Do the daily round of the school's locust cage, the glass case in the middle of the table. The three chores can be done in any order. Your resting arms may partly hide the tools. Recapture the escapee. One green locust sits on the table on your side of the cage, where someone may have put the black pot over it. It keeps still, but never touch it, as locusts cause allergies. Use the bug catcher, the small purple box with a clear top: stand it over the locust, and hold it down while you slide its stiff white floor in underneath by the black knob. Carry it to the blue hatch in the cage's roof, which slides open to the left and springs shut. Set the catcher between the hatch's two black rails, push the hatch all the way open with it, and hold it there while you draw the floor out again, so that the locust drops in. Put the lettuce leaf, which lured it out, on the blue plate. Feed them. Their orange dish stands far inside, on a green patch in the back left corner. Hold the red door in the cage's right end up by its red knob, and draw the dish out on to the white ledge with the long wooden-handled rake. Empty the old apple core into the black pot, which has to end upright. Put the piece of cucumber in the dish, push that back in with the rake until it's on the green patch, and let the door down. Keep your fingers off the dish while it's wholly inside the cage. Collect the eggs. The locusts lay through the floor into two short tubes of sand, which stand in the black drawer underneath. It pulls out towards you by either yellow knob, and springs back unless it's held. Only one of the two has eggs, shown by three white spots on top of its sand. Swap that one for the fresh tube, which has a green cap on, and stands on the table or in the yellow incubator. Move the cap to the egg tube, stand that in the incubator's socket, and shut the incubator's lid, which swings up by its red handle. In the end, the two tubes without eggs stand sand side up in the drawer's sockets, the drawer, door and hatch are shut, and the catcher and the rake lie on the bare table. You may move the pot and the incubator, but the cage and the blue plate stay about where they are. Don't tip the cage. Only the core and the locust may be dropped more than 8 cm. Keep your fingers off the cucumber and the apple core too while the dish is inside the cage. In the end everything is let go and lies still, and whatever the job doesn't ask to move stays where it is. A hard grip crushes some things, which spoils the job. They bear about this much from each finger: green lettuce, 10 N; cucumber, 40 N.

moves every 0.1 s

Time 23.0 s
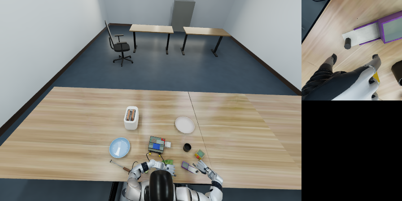C547 R614771306517597516431500572069e602718254 L552774295505600497598494483072e483744290

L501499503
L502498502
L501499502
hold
